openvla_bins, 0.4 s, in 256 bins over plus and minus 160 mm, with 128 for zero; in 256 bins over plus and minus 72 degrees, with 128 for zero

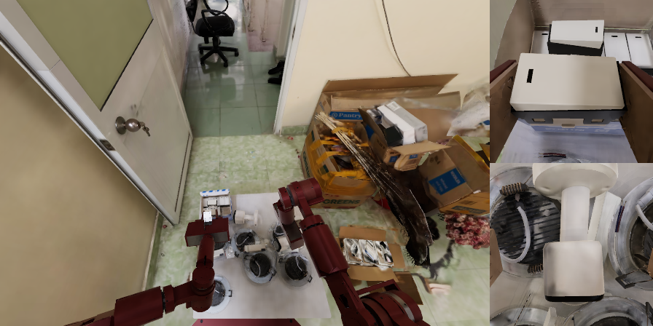R 165 269 743, 21 63 75, 29 69 -66, 71. L -134 200 781, -10 -33 94, 99 -11 6, 42. Base. Camera 874, 0 -57 -82

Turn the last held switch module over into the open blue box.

124 127 129 129 127 129 241 130 125 132 128 129 128 97 128 128 128
